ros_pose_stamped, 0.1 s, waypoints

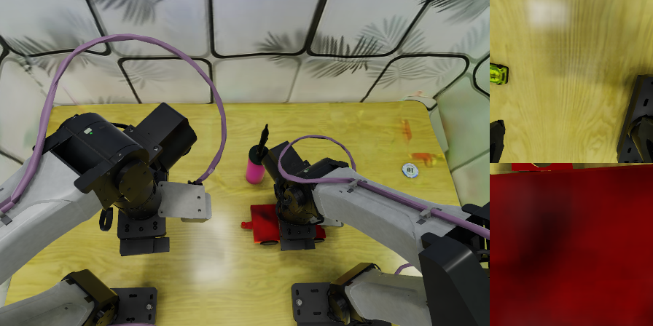R 161 -139 22, -1 0 -100, -100 -4 1, 85. L 141 119 171, 0 0 -100, -100 -8 0, 89. Camera 6 -2 700, 40 -6 -91, -3 -100 5
right_pose: {position: {x: 0.1609, y: -0.1388, z: 0.0220}, orientation: {x: 0.720, y: -0.694, z: -0.002, w: 0.004}}
right_gripper: {position: 0.0853}
left_pose: {position: {x: 0.1410, y: 0.1190, z: 0.1711}, orientation: {x: -0.734, y: 0.680, z: 0.003, w: 0.000}}
left_gripper: {position: 0.0892}

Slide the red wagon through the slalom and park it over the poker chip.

right_pose: {position: {x: 0.1617, y: -0.1380, z: 0.0214}, orientation: {x: 0.720, y: -0.694, z: -0.002, w: 0.003}}
right_gripper: {position: 0.0714}
left_pose: {position: {x: 0.1415, y: 0.1196, z: 0.1711}, orientation: {x: -0.735, y: 0.678, z: 0.004, w: 0.004}}
left_gripper: {position: 0.0896}
